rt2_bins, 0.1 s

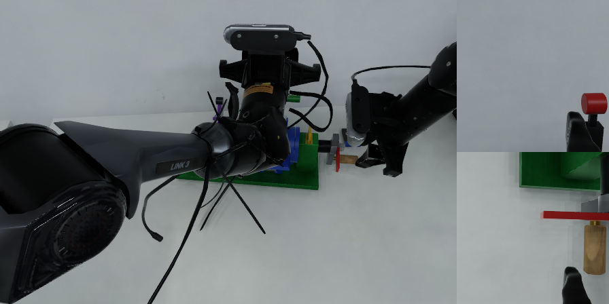R 443 -187 65, 29 30 -91, 96 -15 25, 36. L 523 -34 237, 99 -15 7, -15 -99 -1, 28. Camera -12 20 547, 69 4 -72, 0 -100 -5

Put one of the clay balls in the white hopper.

0 128 128 128 128 128 128 162 128 128 128 128 128 128 180
